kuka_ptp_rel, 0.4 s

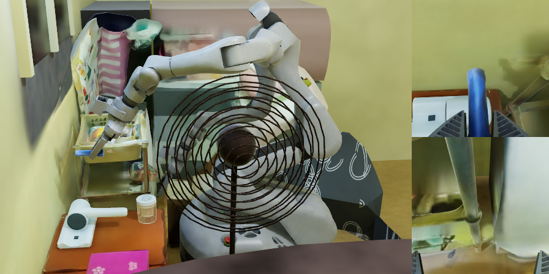R joints -67 1 0 -102 0 -55 0, 437 -218 -297, 51 2 -86, 0 -100 -2, 119. L joints -67 73 128 -106 -127 31 29, 636 300 98, 57 -13 -81, -3 -99 14, 27. Base. Camera 308 1912 742, -4 -94 -34, -100 4 0

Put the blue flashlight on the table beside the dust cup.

L: PTP_REL {A1 0.65, A2 0.56, A3 3.19, A4 0.02, A5 3.33, A6 -2.58, A7 -1.17}
L: GRIP(21.6)
SET_base({forward 0.0, left 0.0, turn_left -0.04})
